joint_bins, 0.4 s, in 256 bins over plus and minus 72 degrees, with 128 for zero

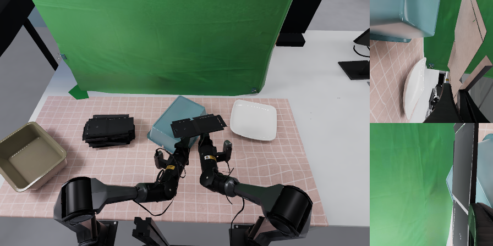R joints 52 85 -38 71 -49 43, 342 -108 196, 95 8 -29, -29 -4 -96, 0. L joints -71 98 -52 -72 -52 -49, 298 -38 198, 92 -32 -24, 26 1 97, 51. Camera -101 -39 941, 56 1 -83, 2 -100 0

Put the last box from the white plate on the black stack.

128 128 128 128 128 128 0 138 137 114 130 139 131 127
